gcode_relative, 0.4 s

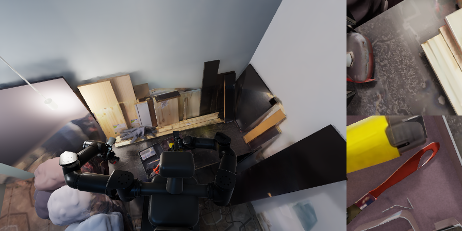R 342 -21 16, 0 0 -100, 12 -99 0, 98. L 259 490 31, 0 0 -100, -17 -99 0, 85. Camera -95 18 1393, 50 0 -87, 3 -100 2

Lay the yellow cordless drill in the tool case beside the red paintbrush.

T1 G91 G1 X0.0 Y0.0 Z-4.0 A0.0 B0.0 C0.0 S83.4
T2 G91 G1 X-0.4 Y0.6 Z-0.1 A0.0 B0.0 C0.0 S85.9
